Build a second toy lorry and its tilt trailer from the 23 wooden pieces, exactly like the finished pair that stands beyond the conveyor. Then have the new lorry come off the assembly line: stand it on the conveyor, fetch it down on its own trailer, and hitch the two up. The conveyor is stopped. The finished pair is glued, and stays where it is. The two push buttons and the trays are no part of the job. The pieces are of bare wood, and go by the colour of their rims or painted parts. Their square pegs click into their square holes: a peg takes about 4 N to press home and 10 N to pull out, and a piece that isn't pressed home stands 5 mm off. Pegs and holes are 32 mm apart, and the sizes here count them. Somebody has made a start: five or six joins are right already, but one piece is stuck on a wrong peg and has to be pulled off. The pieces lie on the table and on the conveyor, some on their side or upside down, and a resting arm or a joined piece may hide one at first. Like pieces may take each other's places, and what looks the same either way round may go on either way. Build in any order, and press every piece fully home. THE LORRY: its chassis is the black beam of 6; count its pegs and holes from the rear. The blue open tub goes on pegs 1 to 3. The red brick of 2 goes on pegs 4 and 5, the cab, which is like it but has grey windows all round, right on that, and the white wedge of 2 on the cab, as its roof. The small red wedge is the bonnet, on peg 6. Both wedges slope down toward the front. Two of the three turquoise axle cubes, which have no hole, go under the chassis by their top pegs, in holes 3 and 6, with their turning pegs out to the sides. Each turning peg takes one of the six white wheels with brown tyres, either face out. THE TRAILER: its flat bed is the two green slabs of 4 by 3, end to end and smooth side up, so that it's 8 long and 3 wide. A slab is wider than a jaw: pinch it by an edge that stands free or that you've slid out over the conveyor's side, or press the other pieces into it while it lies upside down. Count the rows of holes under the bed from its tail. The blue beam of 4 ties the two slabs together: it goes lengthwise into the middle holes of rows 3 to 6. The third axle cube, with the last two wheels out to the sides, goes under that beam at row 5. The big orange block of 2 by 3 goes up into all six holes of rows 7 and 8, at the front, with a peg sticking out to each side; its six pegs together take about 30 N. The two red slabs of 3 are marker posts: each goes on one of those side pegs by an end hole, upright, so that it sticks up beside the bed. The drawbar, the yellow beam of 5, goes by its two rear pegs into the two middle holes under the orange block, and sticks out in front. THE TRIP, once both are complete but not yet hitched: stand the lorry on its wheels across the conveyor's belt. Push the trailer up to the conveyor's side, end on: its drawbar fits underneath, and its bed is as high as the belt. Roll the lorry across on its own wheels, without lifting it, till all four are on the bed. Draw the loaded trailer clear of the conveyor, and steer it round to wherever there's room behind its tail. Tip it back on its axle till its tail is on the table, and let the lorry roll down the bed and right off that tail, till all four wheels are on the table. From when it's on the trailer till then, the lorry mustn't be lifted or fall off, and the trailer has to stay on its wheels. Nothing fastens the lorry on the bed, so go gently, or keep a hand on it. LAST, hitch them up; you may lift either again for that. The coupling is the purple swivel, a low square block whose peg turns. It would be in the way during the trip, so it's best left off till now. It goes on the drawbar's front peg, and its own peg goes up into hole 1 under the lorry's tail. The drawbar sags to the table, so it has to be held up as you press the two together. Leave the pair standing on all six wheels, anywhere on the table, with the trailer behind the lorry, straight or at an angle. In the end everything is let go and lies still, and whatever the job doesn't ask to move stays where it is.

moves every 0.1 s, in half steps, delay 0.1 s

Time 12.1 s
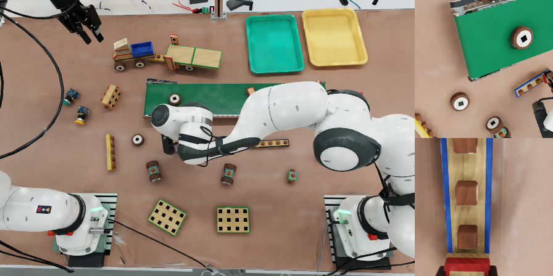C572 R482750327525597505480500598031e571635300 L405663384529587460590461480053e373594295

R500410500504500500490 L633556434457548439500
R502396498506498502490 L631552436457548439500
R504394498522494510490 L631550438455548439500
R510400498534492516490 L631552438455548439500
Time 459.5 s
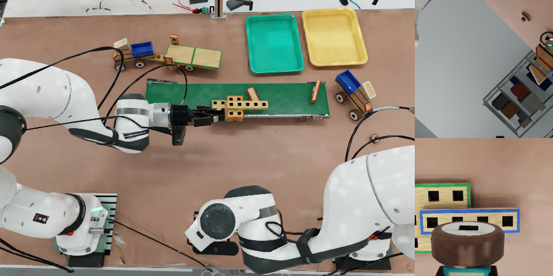C572 R498722253499600502400498502031e600592265 L507694334600500498502571571043e390594291

R478560476494496498490 L504500504
R480532478494498498490 L502500502
R484516480
R486512482
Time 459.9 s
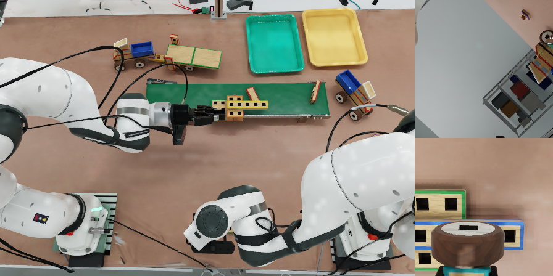C572 R496730252500600501400500501031e592596270 L507694334600499498502571570043e390595292

R490514480
R494516480
R494516480
R494514482
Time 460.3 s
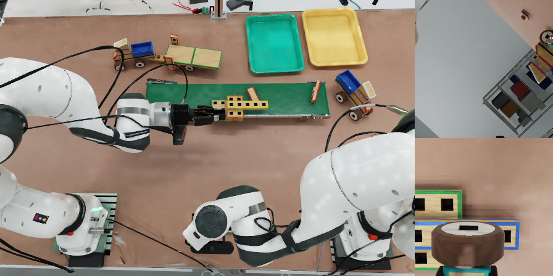C572 R495730251499600501400499501031e592597270 L508694334600499498502571570043e390595292

R494510488
R496504494
hold
R502496502
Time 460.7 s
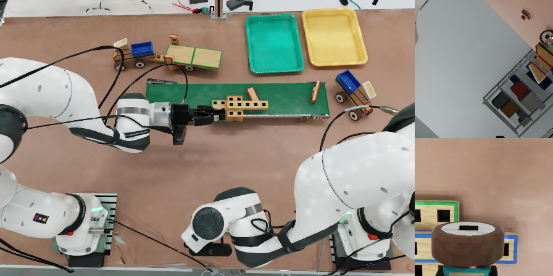C572 R494732249500600500400500500031e589598271 L508694334600499498502571570043e390595292

R504496504
R506496504
R506496504
R504496504
R504496504
R504496504
R504496504
R504500502
R504504502
R504514502
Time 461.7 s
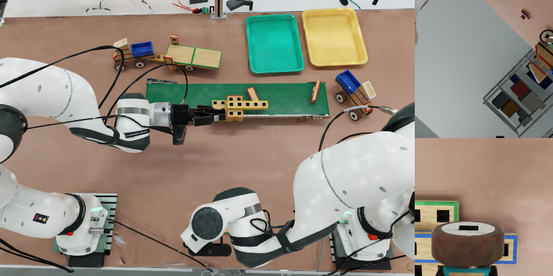C572 R494732249501600500400501500031e589598272 L508694334600499498502571571043e390595292

R504526500
R504536498
R502544496
R500546494
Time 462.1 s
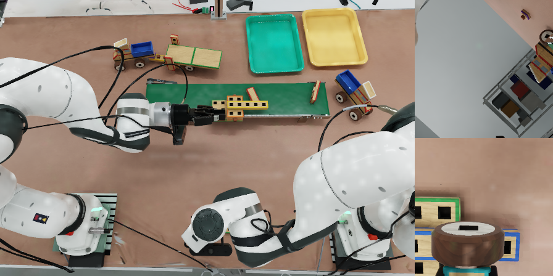C572 R495733250501600501400501500031e589599272 L508694334600499498502571571043e390595292

R496546492
R494540492
R494536492
R492528492
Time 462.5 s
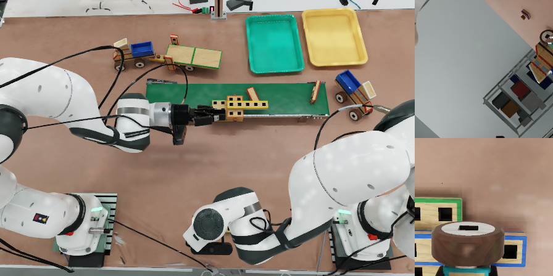C572 R496737250501600501400501500031e587600273 L508694334600499498502571571043e390595292

R492524492
R492520492
R492518492
R492518492
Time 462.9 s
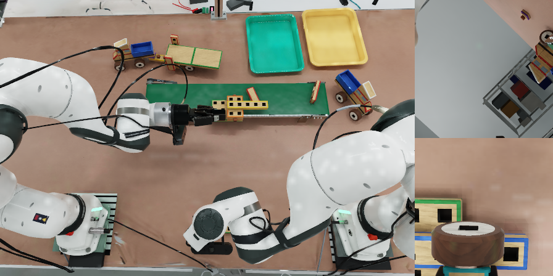C572 R496739250502600501400502500031e586601273 L508694334600499498502571571043e390595292

R492518492
R494518494
R496514494
R498506498
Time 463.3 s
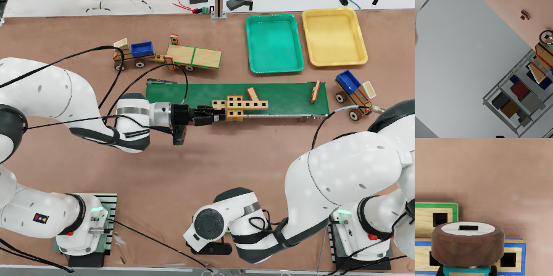C572 R495740249501600500400501500031e585602273 L508694334600500498501571571043e390595292

hold
R496496502
R496494502
R498494502
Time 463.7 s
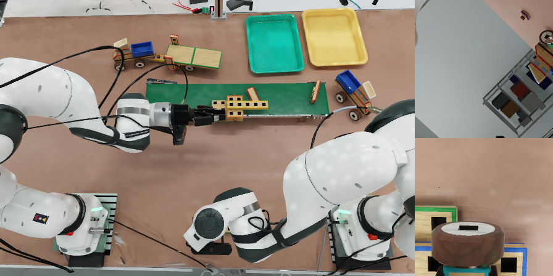C572 R495741249500600500400500500031e585602273 L508694334600500498501571571043e390595292

R500496502
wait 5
R502504500
R502508500
R502514502
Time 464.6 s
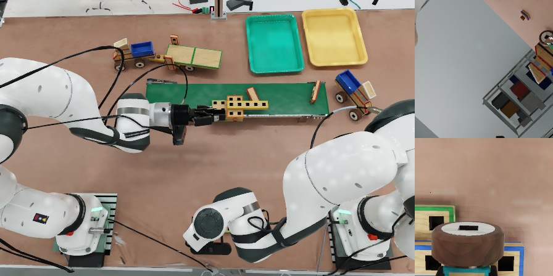C572 R494741249500600500400500500031e585602273 L508694334600500498501571571043e390595292

R504518502
R504518500
R504516498
R502514496
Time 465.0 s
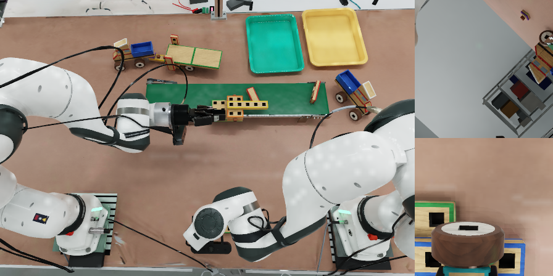C572 R495742250500600501400500500031e584602273 L508694334600500498501571571043e390595292

R502512496
R502512496
R502512496
R502512496
R502512496
R502512496
R504510496
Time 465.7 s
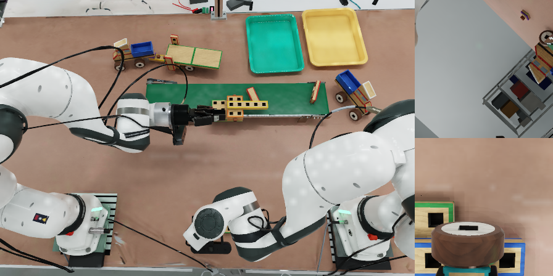C572 R494742250500600501400500500031e584602273 L507694334600500498501571571043e390595292

R504510496
R506510496
R506510496
R506510496
R506508496
R506506496
R506500496
R504494498
R504486498500500498490
R504478498
R502474500
R502468500
R502466500
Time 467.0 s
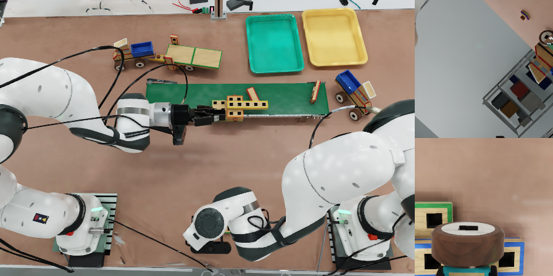C572 R494742250499600501400499500031e584603273 L507694334600500498501571571043e390595292

R502464500
R502466502
R500466504
R500466504
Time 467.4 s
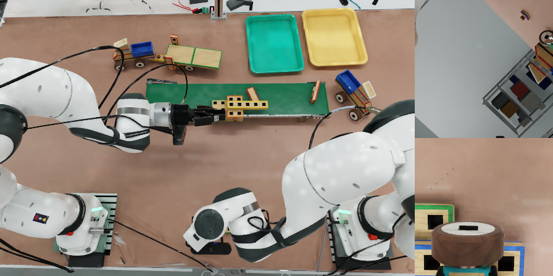C572 R494742249500600501400500500031e584602273 L507694334600500498501571571043e390595292

R500466504
R500466504
R500466506
R502472508
R504480508
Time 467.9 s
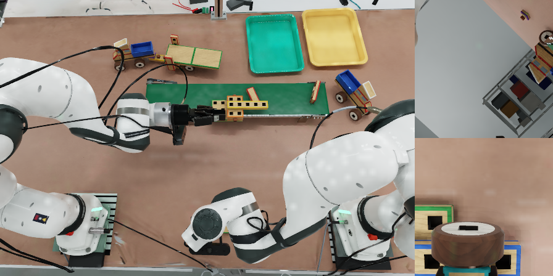C572 R494740249500600500400500501031e585602273 L507694334600500498501571571043e390595292

R506490504
R506500500
R508506498
R506506498
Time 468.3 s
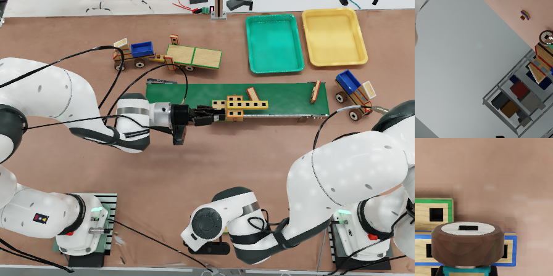C572 R494737250500600501400500500031e586601273 L507694334600500498501571571043e390595292

R504504500
hold
hold
hold
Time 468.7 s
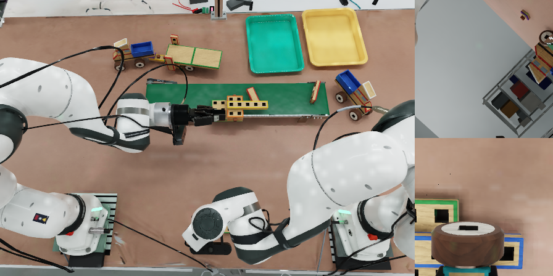C572 R495738250501600501400501500031e586601273 L507694334600500498501571571043e390595292

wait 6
R502502498
R502504498
R502506496
R502508496
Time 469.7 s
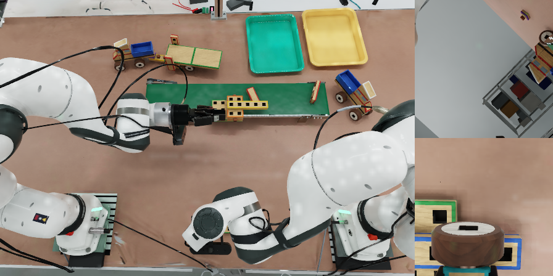C572 R495738250500600500400500500031e587601273 L507694334600500498501571571043e390595292

R502512496
R502516496
R500516496
R498518498
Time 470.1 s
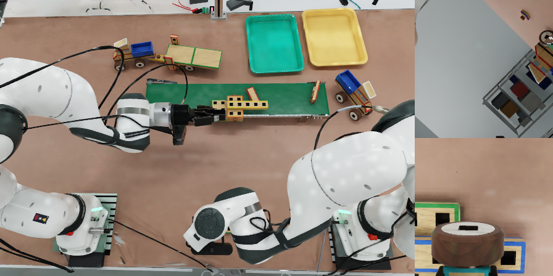C572 R495739249500600500400500500031e587601273 L507694334600500498501571571043e390595292

R496516498
R494516498
R492514498
R492514498
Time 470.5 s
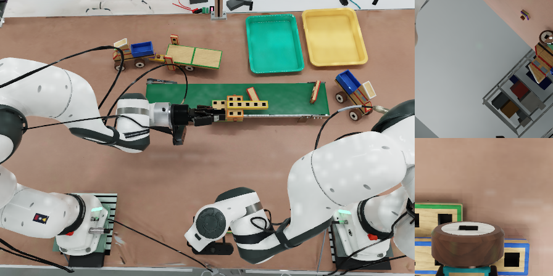C572 R496739249500600500400500500031e586601273 L507694334600500498501571571043e390595292

R492514498
R492514498
R492514498
R492512496
R492510496
R492508498
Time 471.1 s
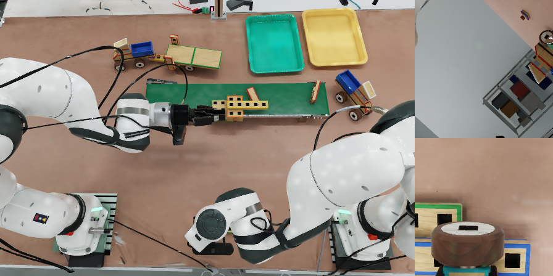C572 R496740249500600501400500500031e586601272 L507694334600500498501571571043e390595292

R490504500
R492500502
R494498502
hold
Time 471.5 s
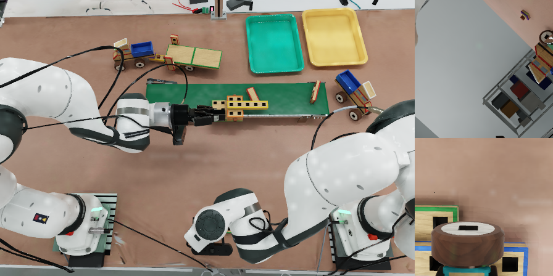C572 R495741249500600500400500500031e585602273 L507694334600500498501571571043e390595292

hold
hold
hold
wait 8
R500504500500498502490
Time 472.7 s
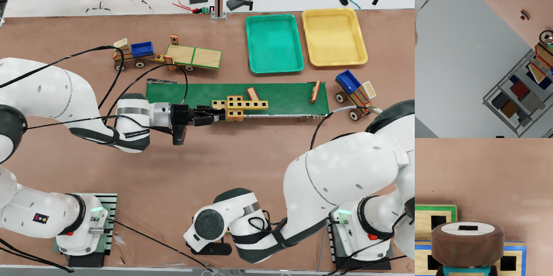C572 R495741249500600500400500500031e585602273 L507694334600500498501571571043e390595292

R500510498
R500516500
R502520498
R502518498
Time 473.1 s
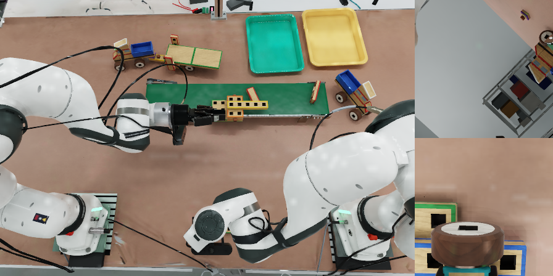C572 R495741249500600501400500499031e585602273 L507694334600500498501571571043e390595292

R500516498
R500514498
R500514498
R500514498
R500514498
R500514498
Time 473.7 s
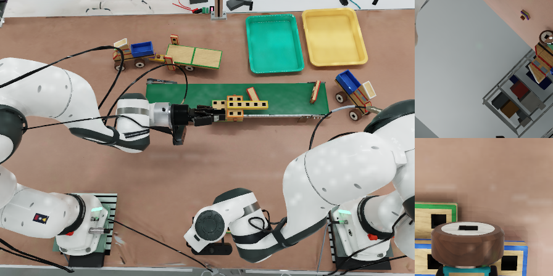C572 R495742249500600501400500499032e584602273 L507694334600500498501571571043e390595292

R502514498
R506512498
R506512498
R506512498
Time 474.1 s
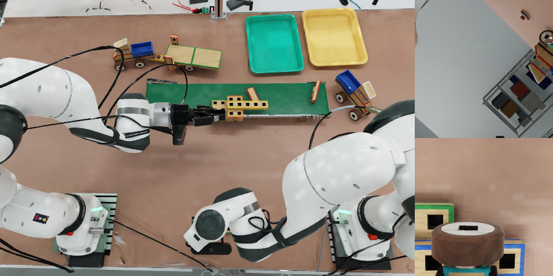C572 R494742249499600501400499499032e584603273 L507694334600500498501571571043e390595292

R508512498
R506510498
hold
R502496498
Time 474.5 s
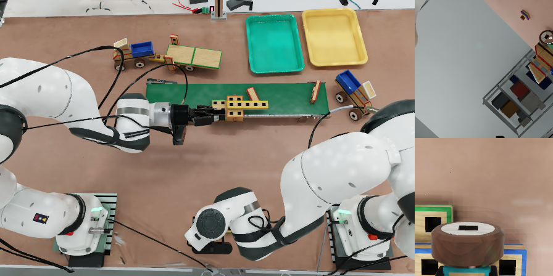C572 R495744249499600500400499499032e583603274 L507694334600500498501571571043e390595292

R502496498
R502496498
R502496498
R502496498
R502496498
R502496498
R502496498
R502496498
R502496500
R502496500
R502496502
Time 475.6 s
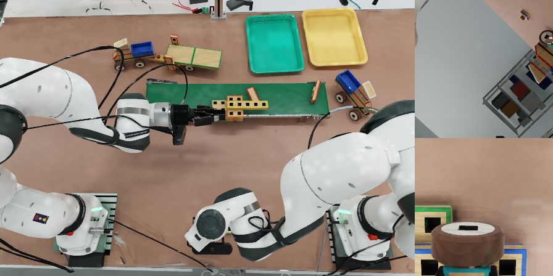C572 R495744249499600500400499499032e583603274 L507694334600500498501571571043e390595292

R502496502
R502498502500500498490
hold
R502504500500498494490
R502508500498498490490
R502514500498498488490
R502522500496498484490
R500528498494498484490
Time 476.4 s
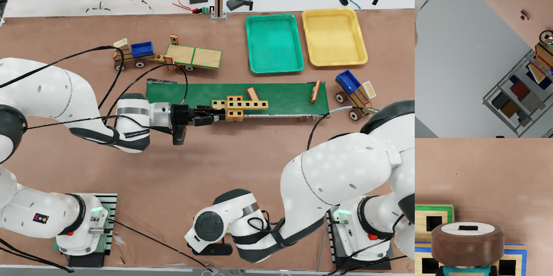C572 R496744249502600502400502499032e583603273 L507694334600500498501571571043e390595292

R498532496494498484490
R496532494492498486490
R496532494492498488490
R498528494492498492490
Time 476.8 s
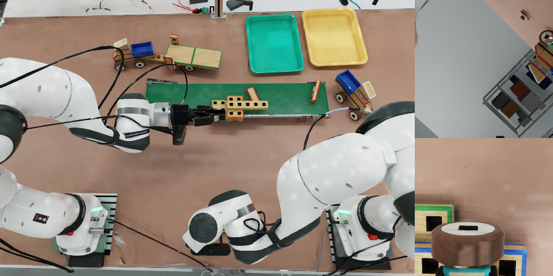C572 R496744249506600503400506499032e582604274 L507694334600500498501571571043e390595292

R498526494492498494490
R496520494492498498490
R494516494492498502490
R492510496494498508490
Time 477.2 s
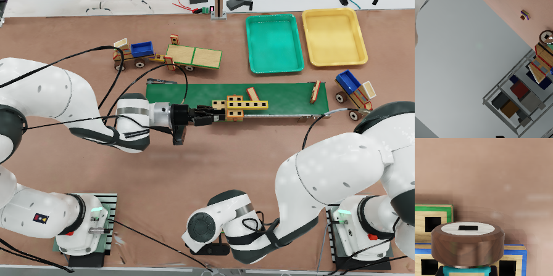C572 R496745249507600503400507499032e581605274 L507694334600500498501571571043e390595292

R492506496494498512490
R492504496494498514490
R492504496494498516490
R494502500496498512490
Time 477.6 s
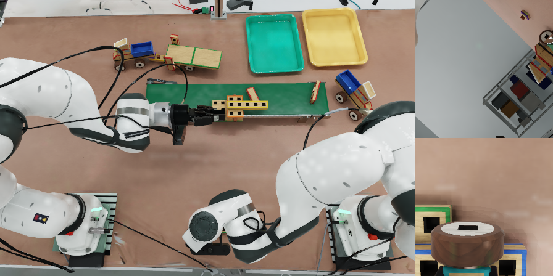C572 R496745249504600502400504499032e582605274 L507694334600500498501571571043e390595292

R494502500496498510490
R494502500496498508490
R494502500498498508490
R494502500498498508490
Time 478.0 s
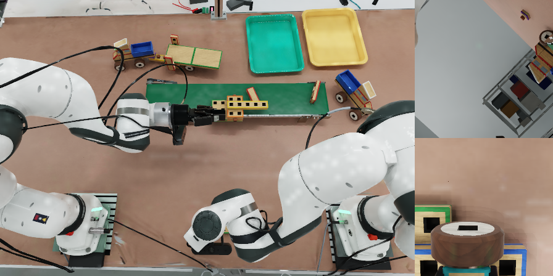C572 R496745249503600501400503499032e582604274 L507694334600500498501571571043e390595292

R494502500498498508490
R494502500498498508490
R494502500498498508490
R492502500498498508490
R492502500498498508490
R492502500498498508490
R492502500498498508490
R494502500498498508490
R494500500498498506490 L492500510500496500500
R496498500 L482500520500494500500
R498492500500498502490 L455500549500486500500
R500486500 L431500575500480500500
R500468500500500500490 L403498603500474500500
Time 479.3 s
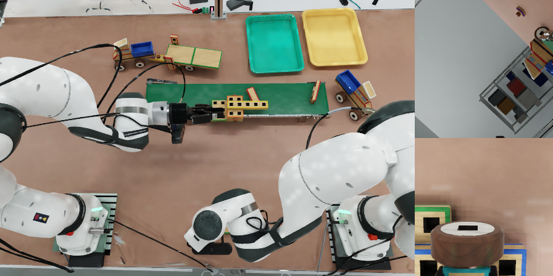C572 R496745249503600501400503499032e582604274 L505694338600500502499571571043e389595292

R502450500 L386496620500470500500
R496430508500506500490 L376494628500468500500
R490412522502512502490 L376494628500468500500
R477410548502530504490 L376494626500468500500
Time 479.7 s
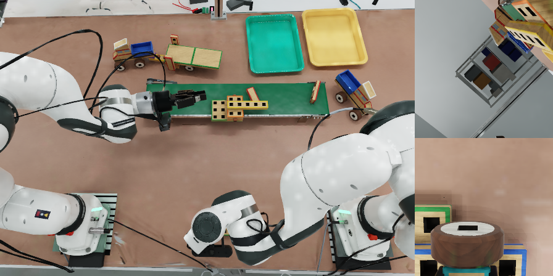C572 R497742248504600500400504501032e584603273 L488694357598499517488571570043e384594293

R469414568504546506490 L380494624498468500500
R463428588504566506490 L390496615498470500500
R459442599502578504490 L403496605498472500500
R459452605502586504490 L431496581498480500500
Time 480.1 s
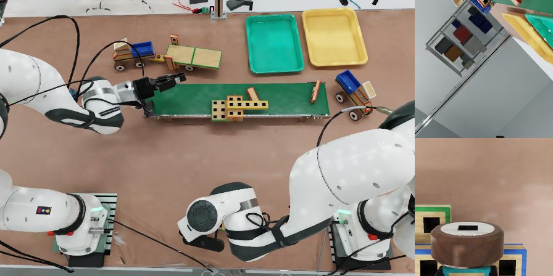C572 R494733256504600501403503524032e588599272 L469694375594500534476570567043e379594294

R457456607502590504490 L453494563498486500500
R459456607502590504490 L479496540498492500500
R461456605500590504490 L494498526
R463456606500590506490 L500500516
